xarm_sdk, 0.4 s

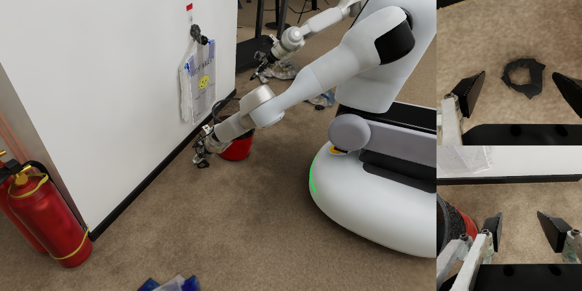R 536 -229 326, 59 1 -81, 1 -100 0, 48. L 596 215 37, 47 -16 -87, -33 -95 -1, 88. Camera 8 1025 983, 39 -65 -65, -86 -51 0
right.set_servo_cartesian([536.4, -228.8, 326.2, -179.9, -36.1, 0.5])
right.set_gripper_position(411)
left.set_servo_cartesian([595.7, 214.6, 37.1, -179.5, -29.8, -19.3])
left.set_gripper_position(753)

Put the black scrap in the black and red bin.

right.set_servo_cartesian([536.4, -228.8, 326.2, -179.8, -36.1, 0.4])
right.set_gripper_position(427)
left.set_servo_cartesian([593.5, 215.2, 25.7, -179.5, -29.7, -19.3])
left.set_gripper_position(758)
